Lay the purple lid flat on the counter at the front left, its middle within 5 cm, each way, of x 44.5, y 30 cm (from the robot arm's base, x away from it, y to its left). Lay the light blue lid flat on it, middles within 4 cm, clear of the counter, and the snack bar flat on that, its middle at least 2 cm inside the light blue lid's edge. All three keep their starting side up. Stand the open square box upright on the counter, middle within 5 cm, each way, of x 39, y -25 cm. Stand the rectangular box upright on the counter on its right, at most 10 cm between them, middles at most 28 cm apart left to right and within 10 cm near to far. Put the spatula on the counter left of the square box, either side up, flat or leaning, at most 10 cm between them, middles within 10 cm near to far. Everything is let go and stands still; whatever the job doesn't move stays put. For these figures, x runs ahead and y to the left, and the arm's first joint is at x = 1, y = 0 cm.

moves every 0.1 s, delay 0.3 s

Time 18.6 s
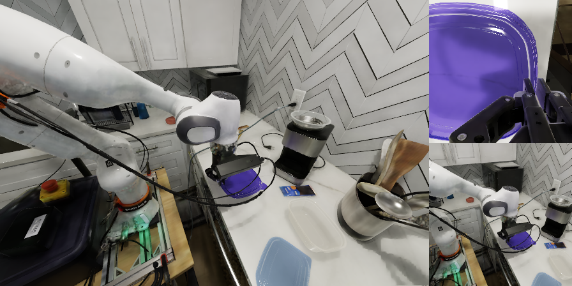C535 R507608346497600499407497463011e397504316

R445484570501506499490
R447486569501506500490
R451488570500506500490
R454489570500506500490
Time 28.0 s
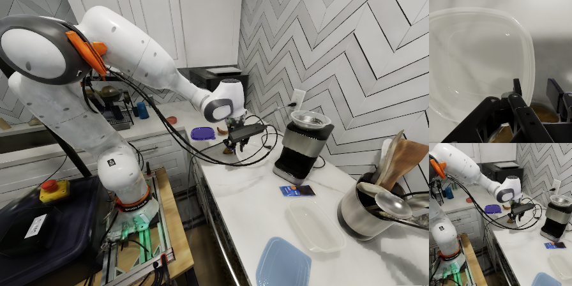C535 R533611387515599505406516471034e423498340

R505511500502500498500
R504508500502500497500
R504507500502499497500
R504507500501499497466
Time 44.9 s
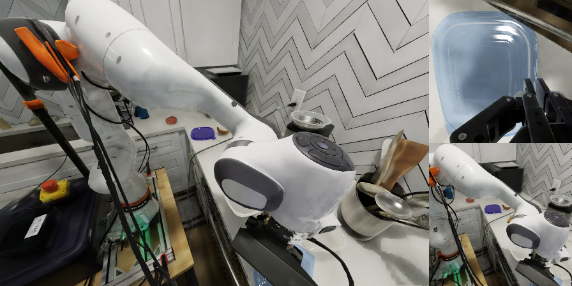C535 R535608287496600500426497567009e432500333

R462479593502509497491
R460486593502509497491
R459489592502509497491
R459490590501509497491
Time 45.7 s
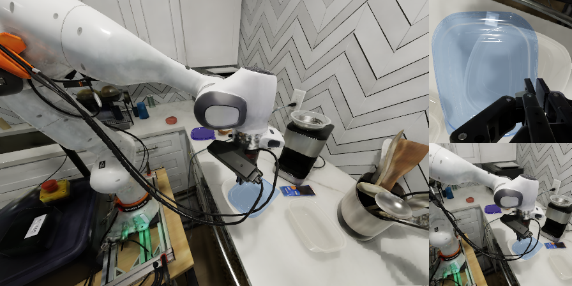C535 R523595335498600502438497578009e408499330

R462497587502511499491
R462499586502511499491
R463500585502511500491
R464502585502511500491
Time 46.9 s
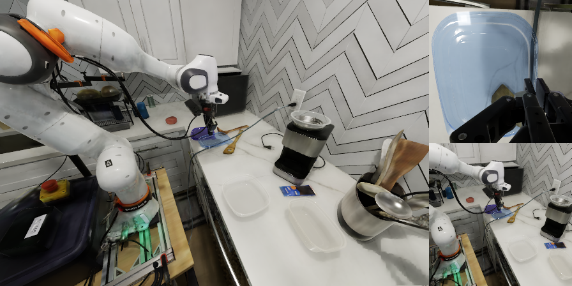C535 R494594414501600501463499593009e405499338

R479516593502512501491
R479517594502511501491
R480519593502510501491
R482527589501510501491
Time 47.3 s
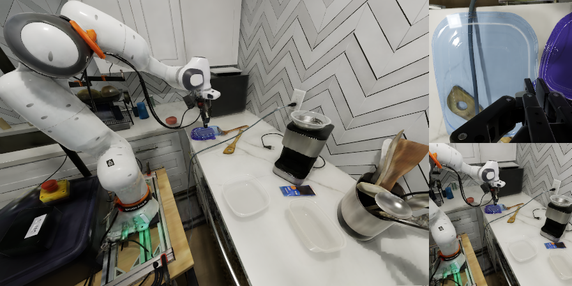C535 R486597439501600501472499596009e414499348

R483534586501511501491
R489543567501511501491
R494550551501511500491
R499548531501508500491
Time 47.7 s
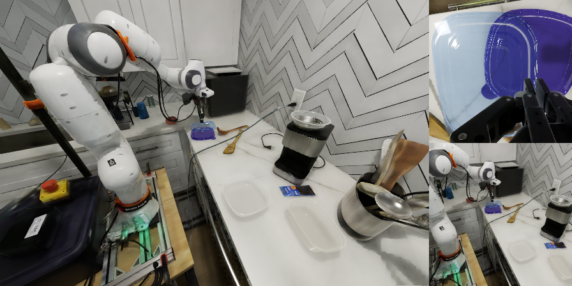C535 R479602460501600502480498598009e424501359

R501543518501505500491
R501530510501503500491
R501520507
R501510505
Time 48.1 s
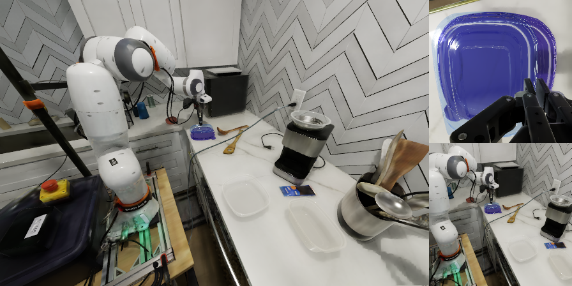C535 R477616471500600501488499599009e434505368

R501504505
R501502504
R501502504
R501502504
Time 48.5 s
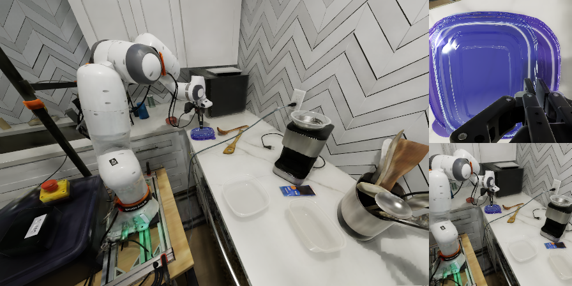C535 R477620472499600501489499599009e437507371

R500502504
R500502503501500498515
R499502501501500499515
R499502500500500499515
R499501498500500500506
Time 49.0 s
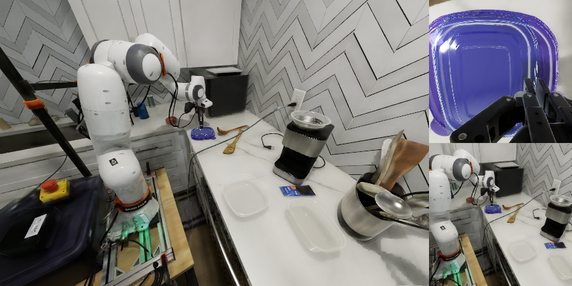C535 R477620473500600502489498599014e437507371

R500501498
R500501498
R500501498
R500501498
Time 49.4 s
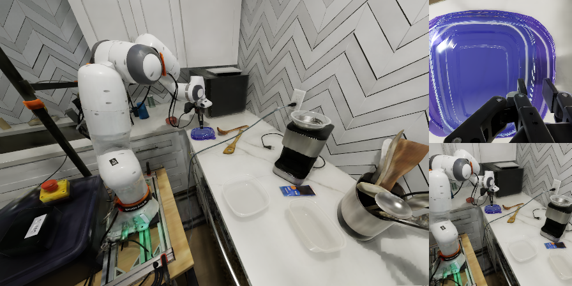C535 R477620474500600502489498599024e437507371

R500500498
hold
hold
hold
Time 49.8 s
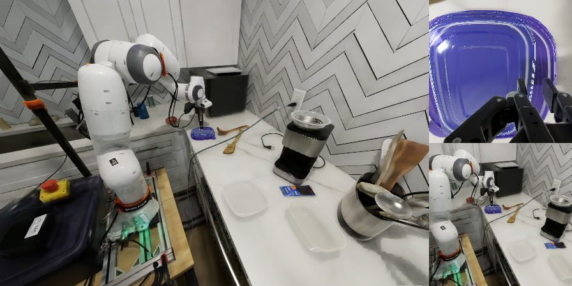C535 R477621473500600502489498599024e437507371

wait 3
R499493499500498500500
R499486499500496501500
R505468495499488502518
R512451492498481504518
R531444483496476505515
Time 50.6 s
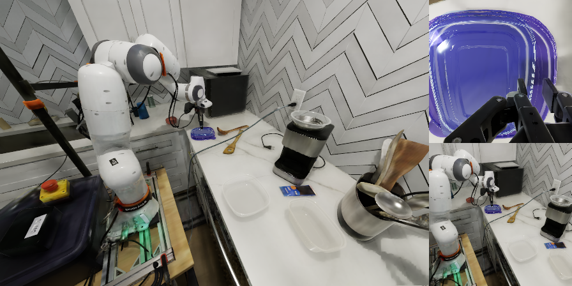C535 R477621473501600502489498599024e437506371

R549444475496473506505
R563456469495472507500
R570468467495471509500
R572480467495471510500
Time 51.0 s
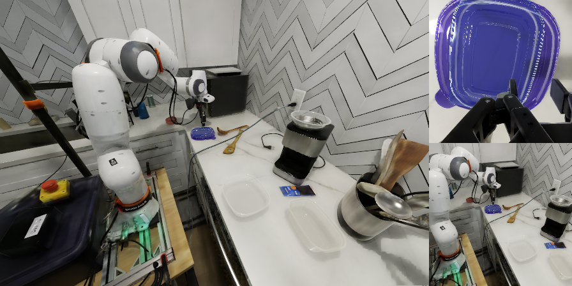C535 R488607468500600499466500594042e437505368

R573489471496470510500
R574499473496470510500
R576505474496470510500
R575513474495471509500
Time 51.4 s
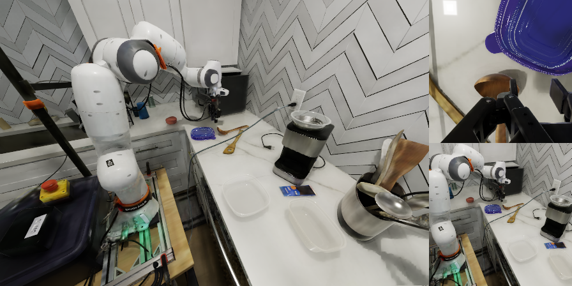C535 R510600456496600494442502581041e443507367

R574518475495472508500
R560526482495474507500
R547531488496475507500
R529527495496480506500
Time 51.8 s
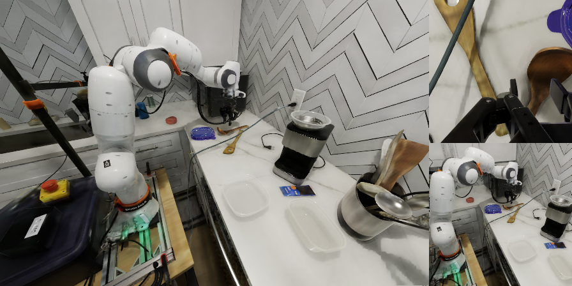C535 R531604446492599489422501562041e453513369

R517521500497485505500
R510509501498491504500
R506501502498494503500
R505495502499496502500
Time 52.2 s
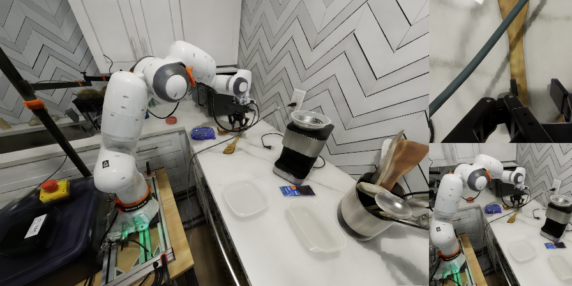C535 R539614443490598485412499547041e461519372

R504494501499497502500
R503495501498498502500
R502496500498498502500
R503497501
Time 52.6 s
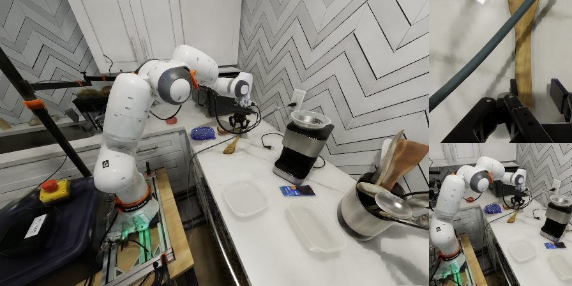C535 R540614443490598484411498545041e462520373

R503499502
R502501501
R502501501
hold
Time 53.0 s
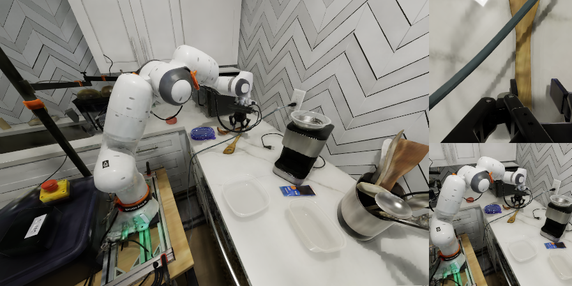C535 R540613444489598483410498544041e463521373

hold
hold
R499499498
R499499498
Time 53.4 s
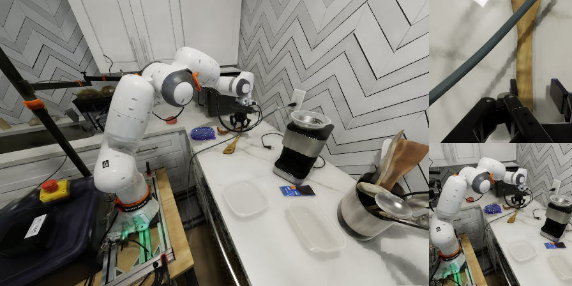C535 R541614444489598483410498544041e464522374

R499499498
R499499498
R498499499
R498499499
R498505499
R499510498
R499521498
R499530498
R501534499
R503534501
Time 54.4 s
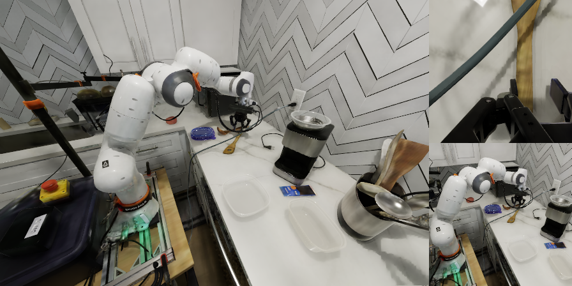C535 R540615444488598482410497544041e464523374

R504527501
R504521502
R504513502502501498500
R504509502502502497500
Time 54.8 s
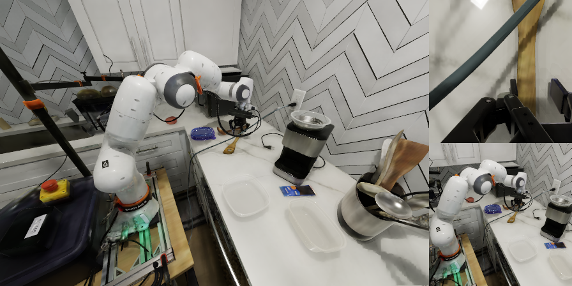C535 R540623443487597481410496543041e466524374

R504506502502502497500
R503506502501502498500
R503506501501502498500
R503506501
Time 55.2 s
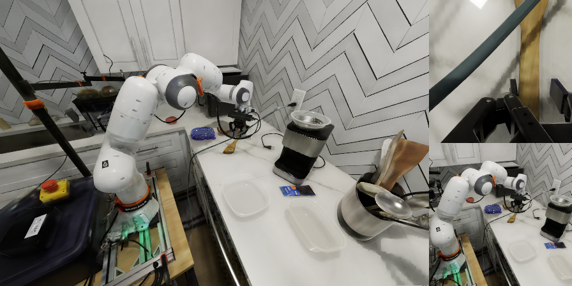C535 R540625443487597482410496543041e466525374

R503506501501502498460
R501506501501501498460
R499506501500501499461
R496507501500501500471
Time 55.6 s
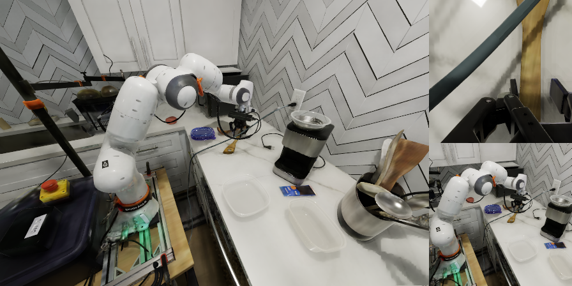C535 R541624443488598482410497543038e466525374

R494507501500501500476
R494507501500501500477
R494507501500501500477
R494507501
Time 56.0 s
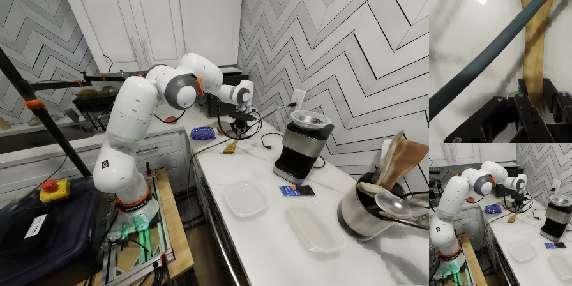C535 R542624443489598483410498544023e466524374

R494503502
R494499502
R492499505500510501490
R490498509500520501490
R488497514500531501490
R487496517500539501490
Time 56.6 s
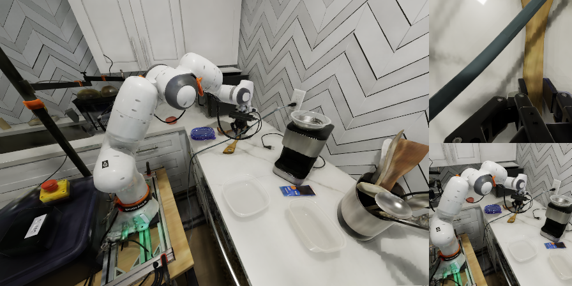C535 R542624443489598483411498545023e466524374

R488495516500537502490
R490494515500533502490
R493488512500521502490
R495481510500512502490
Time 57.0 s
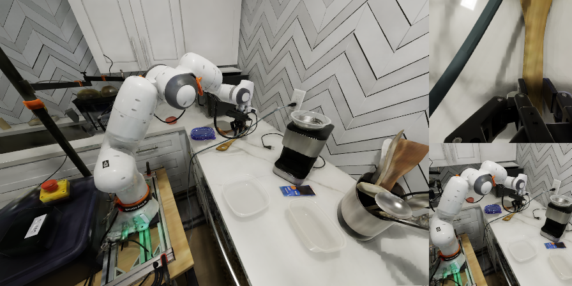C535 R539624446485598488433499574023e466524375

R496468508500506502490
R497457506500504502490
R496455504500502502490
R495457503
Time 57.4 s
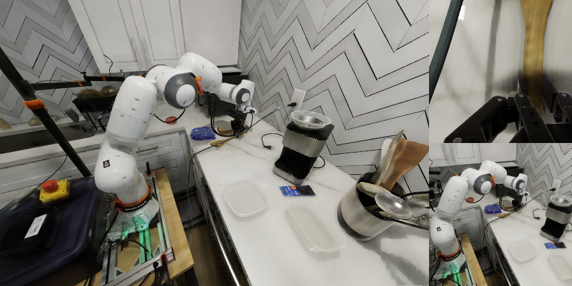C535 R538623448484598491442499582023e465524375

R493468502499501503490
R493478502499501503490
R493486502499501503490
R493489502499501503490
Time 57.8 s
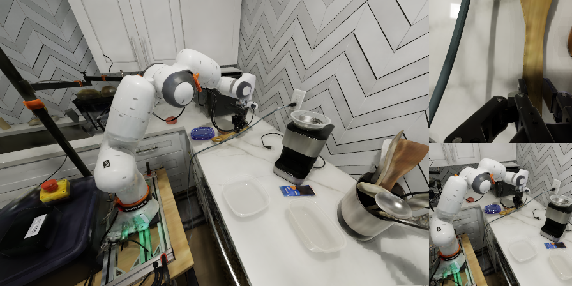C535 R539614449485598491443499582023e464523375

R494489501499501503490
R494489501499501503490
R495490502
R497492502
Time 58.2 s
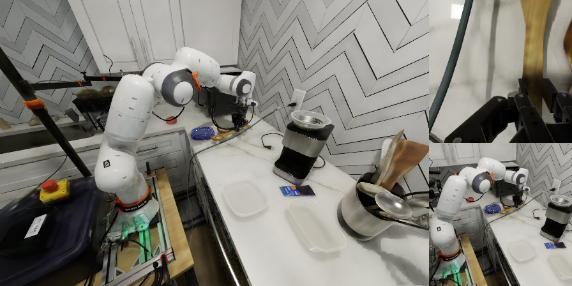C535 R538613449484598491444499583023e464523375

R499496501
hold
hold
R500502500
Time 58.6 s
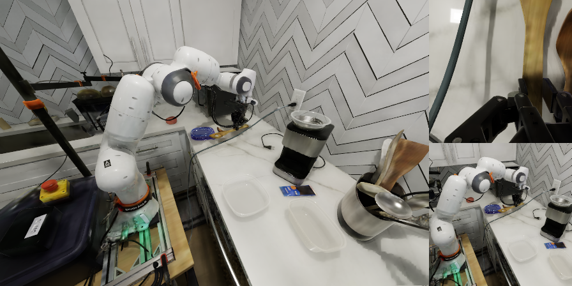C535 R537610449482598490444498583023e463523375

R500502500
R500502501
R500502501
R500502501
R500502501
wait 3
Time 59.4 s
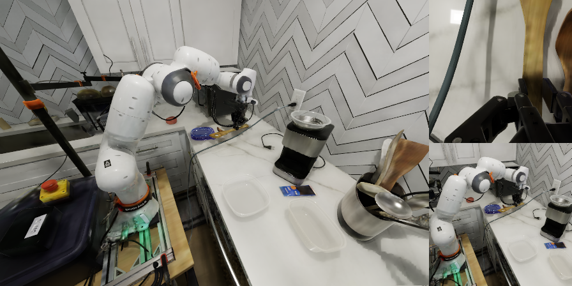C535 R537610449482598490444498583023e463523375

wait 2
R501493501
R501487500
R500468497501502500490
R497451493
R493437479500504500490
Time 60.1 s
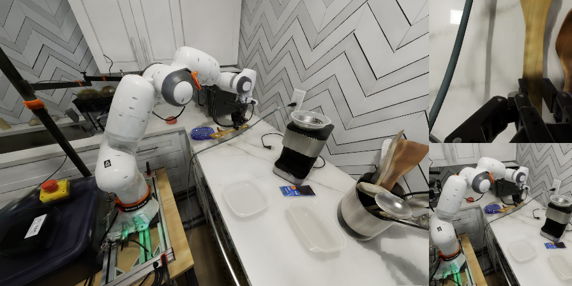C535 R538610449482598490444498583023e463523375

R490431465500505500490
R485445444500506500490
R481462428500506500490
R478485414499506501490
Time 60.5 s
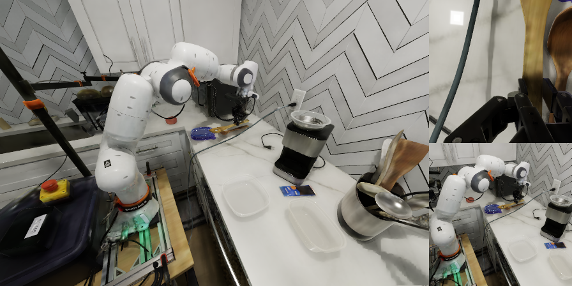C535 R537594446482598492447498585023e460518372

R475501406499504501490
R477514404500503500490
R481521406501502499490
R486529409502502498490
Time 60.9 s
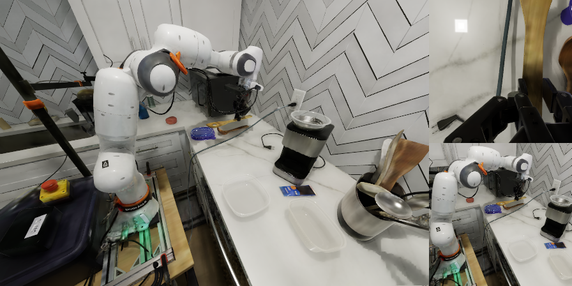C535 R535586428480598492453498588023e453511364

R491534412502502498490
R498540418502502498490
R504545423502502498490
R507551434502501497490
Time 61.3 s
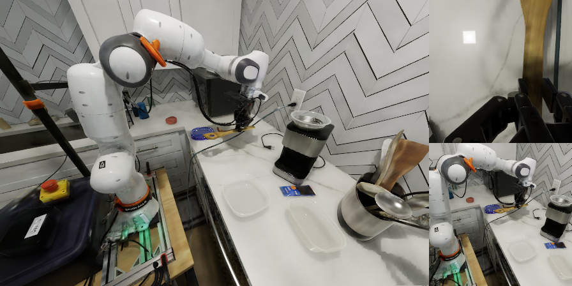C535 R534592402479597492458498591023e444505355

R508555443502501497490
R504554461
R502552476501500498490
R500545488
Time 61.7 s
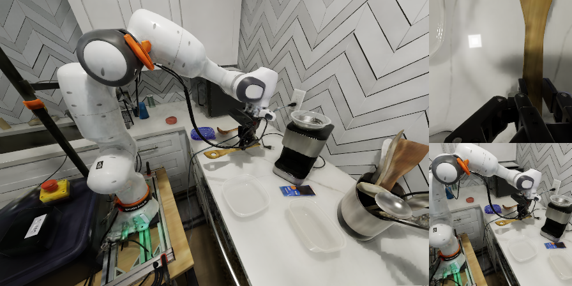C535 R537608380479598494464498593023e443503351

R500539495501498498490
R500529496501497498490
R500521496500497498490
R500512496500497498490
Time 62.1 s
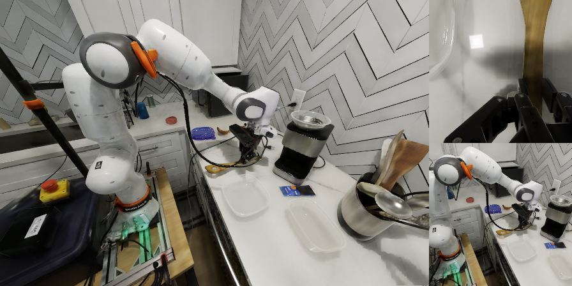C535 R538621376478598495465497594023e446505351

R500507496500497498490
R499504496500497498490
R499504496500497498490
R499504496500497498490
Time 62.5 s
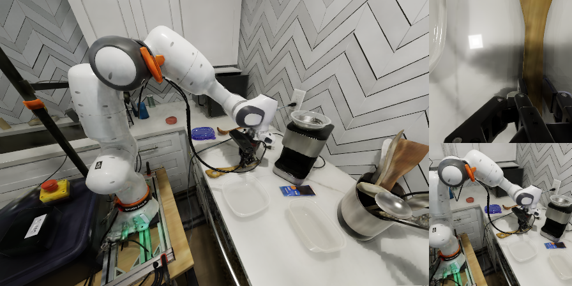C535 R538624376478597495465497594023e448505351

R499504496500497498490
R499504496500497498514
R498502495500498499513
R498502495500498499513
R497502495500499499506
